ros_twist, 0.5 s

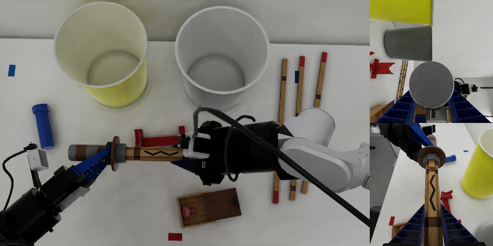R 316 5 221, 1 82 -57, 100 -1 0, 28. L 318 143 223, 70 -71 1, 0 1 100, 48. Camera 183 -17 1034, 24 0 -97, 1 -100 0

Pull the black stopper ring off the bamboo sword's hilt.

right_twist: {linear: {x: -0.002, y: 0.001, z: 0.000}, angular: {x: 0.00, y: 0.00, z: 0.00}}
right_gripper: {position: 0.012}
left_twist: {linear: {x: 0.000, y: 0.117, z: -0.002}, angular: {x: 0.00, y: 0.00, z: 0.00}}
left_gripper: {position: 0.035}
